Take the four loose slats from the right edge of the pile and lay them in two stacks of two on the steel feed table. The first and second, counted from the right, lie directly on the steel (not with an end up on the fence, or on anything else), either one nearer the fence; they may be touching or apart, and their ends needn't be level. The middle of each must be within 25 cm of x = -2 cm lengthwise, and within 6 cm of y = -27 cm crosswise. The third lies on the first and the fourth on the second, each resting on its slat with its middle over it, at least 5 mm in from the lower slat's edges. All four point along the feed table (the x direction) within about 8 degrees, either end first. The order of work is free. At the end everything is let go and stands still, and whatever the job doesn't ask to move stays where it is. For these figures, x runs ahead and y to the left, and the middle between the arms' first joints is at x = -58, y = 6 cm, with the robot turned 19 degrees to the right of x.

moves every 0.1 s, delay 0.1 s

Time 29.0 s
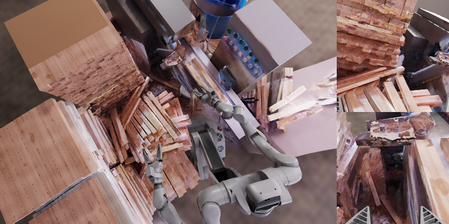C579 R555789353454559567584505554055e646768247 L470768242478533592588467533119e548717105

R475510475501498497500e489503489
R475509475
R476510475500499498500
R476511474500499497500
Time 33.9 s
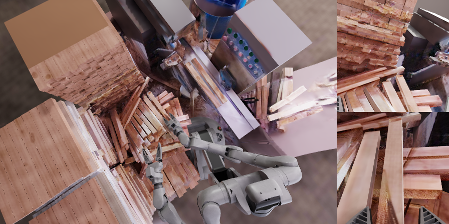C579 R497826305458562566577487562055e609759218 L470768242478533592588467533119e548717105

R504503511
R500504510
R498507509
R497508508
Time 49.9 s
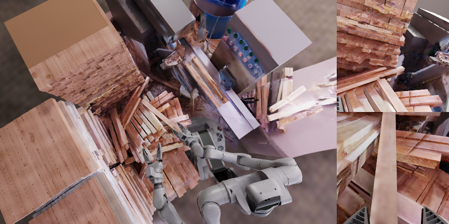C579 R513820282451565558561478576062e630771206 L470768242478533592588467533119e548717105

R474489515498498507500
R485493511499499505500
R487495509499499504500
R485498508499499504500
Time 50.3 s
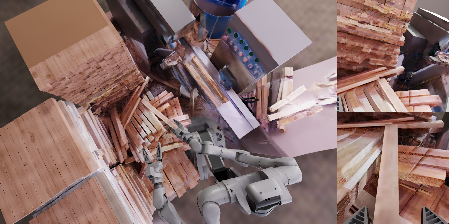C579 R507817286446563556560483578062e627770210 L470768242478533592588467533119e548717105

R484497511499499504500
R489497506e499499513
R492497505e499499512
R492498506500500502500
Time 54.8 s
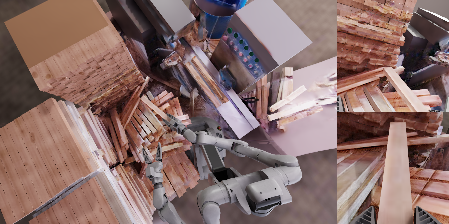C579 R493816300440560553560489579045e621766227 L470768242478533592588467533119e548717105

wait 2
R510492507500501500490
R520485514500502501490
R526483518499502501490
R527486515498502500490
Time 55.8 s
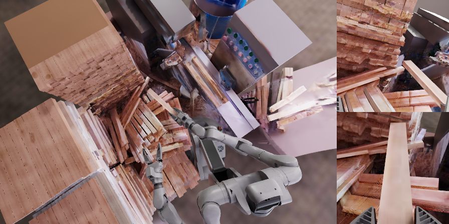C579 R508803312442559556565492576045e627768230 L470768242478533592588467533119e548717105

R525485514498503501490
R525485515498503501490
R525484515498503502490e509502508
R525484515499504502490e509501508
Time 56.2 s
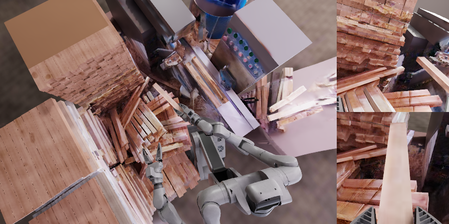C579 R518796318443559557568495573045e630769232 L470768242478533592588467533119e548717105

R526484518499504501490
R525484518499504501490
R526486517499503502490
R526489516499503502490
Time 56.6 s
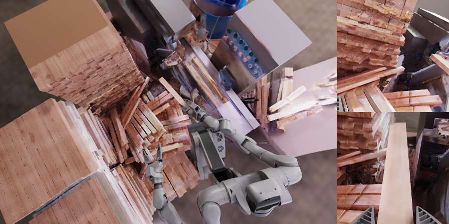C579 R528789326445558560573498569045e632769235 L470768242478533592588467533119e548717105

R528493517499503501490
R527495516498503502490e515501511
R528498517498503502490e519502512
R531497523500504501490
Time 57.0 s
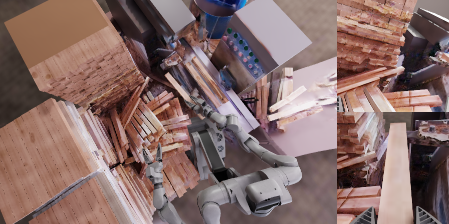C579 R539785333446558561576502565045e636769238 L470768242478533592588467533119e548717105

R530498523500504502490
R527500519499503502490
R528502519499503501490e526500513
R528503518499502501490e531498515
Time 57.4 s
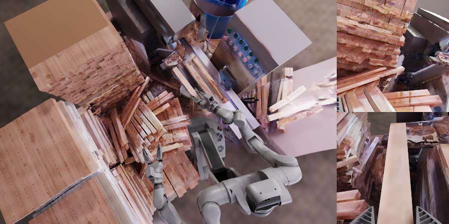C579 R552785342448558563579505562045e645769242 L470768242478533592588467533119e548717105

R533501525500503501490
R532500524
R529501521
R530501522
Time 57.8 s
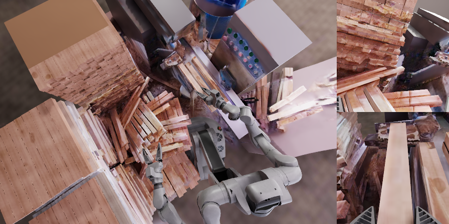C579 R563785350449557564580505560045e654768247 L470768242478533592588467533119e548717105

R528502521e536491514
R524503518e535490512
R521504516
R513509509
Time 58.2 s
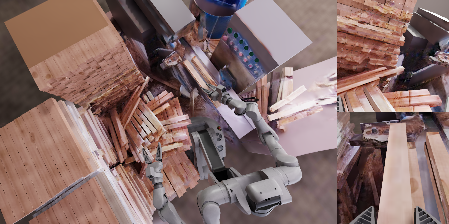C579 R574786358449557564580505560045e666765251 L470768242478533592588467533119e548717105

R507511505
R506514504
R504513502e513498498
R504511502e512498499
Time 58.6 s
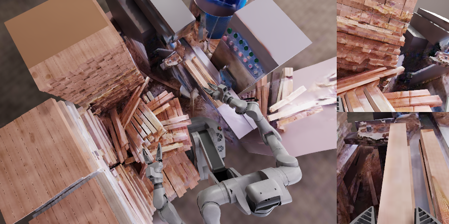C579 R575789360448557564580506560045e669765251 L470768242478533592588467533119e548717105

R504507503
R502506502
R502506501
R501507501
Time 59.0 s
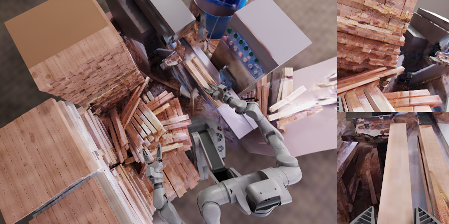C579 R576791361449557564580506560045e672764251 L470768242478533592588467533119e548717105

R501508500
R500507499
R501506500500501500514
R500504500500501500510
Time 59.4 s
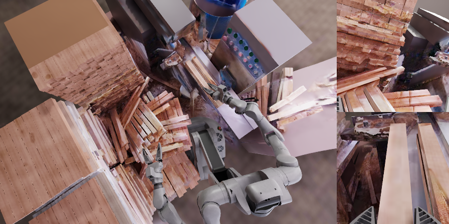C579 R577792361449557564580506559045e673764251 L470768242478533592588467533119e548717105

R500503500500500500509
R500504499
R501504500
R501504499
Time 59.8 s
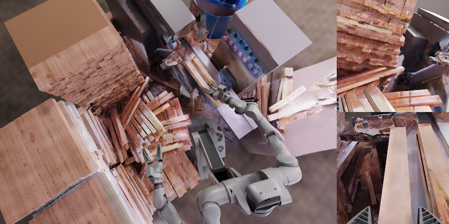C579 R577792361449557564580506559053e673764251 L470768242478533592588467533119e548717105

R500502499
hold
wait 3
R500485500
R500470500
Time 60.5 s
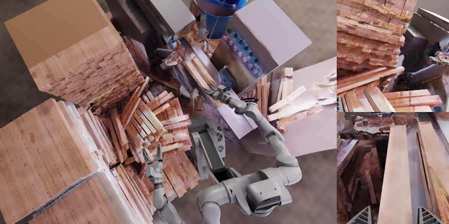C579 R577793361449557564580506559053e673764250 L470768242478533592588467533119e548717105

R506461490502500501500
R512462479504500503500
R519470466503500503500
R523475460503500502500e533501476
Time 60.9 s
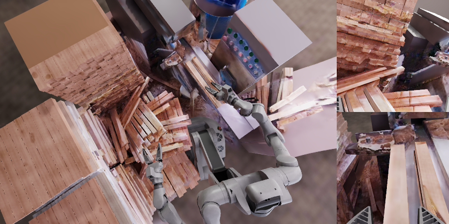C579 R581777356448553567581506559053e674764250 L470768242478533592588467533119e548717105

R514489473e526498485
R507499491
R502500500
R500498500
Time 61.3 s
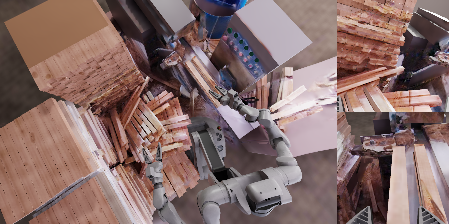C579 R585774348447551568581505559053e682764244 L470768242478533592588467533119e548717105

R500498500
R500498500
R500498500
hold
hold
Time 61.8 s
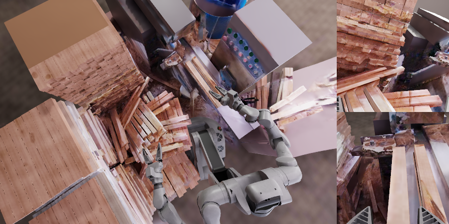C579 R585773348447551568581505559053e682764244 L470768242478533592588467533119e548717105

hold
hold
hold
hold
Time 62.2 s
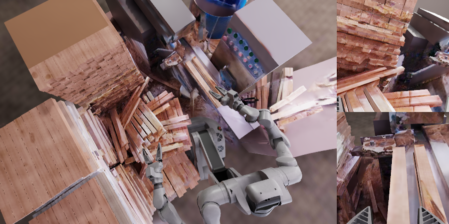C579 R585773348447551568581506559053e682764244 L470768242478533592588467533119e548717105

hold
hold
hold
hold
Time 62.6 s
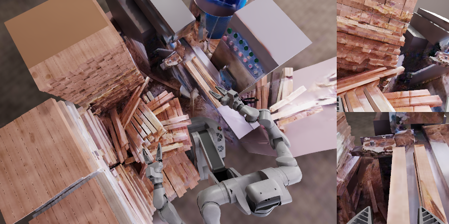C579 R585773348447551568581506559053e682764244 L470768242478533592588467533119e548717105

hold
hold
hold
hold
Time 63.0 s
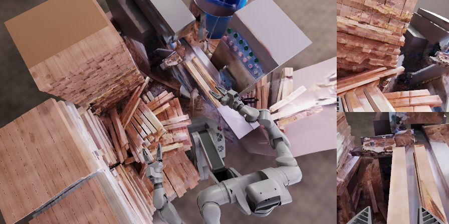C579 R585773348447551568581506559053e682764244 L470768242478533592588467533119e548717105

done
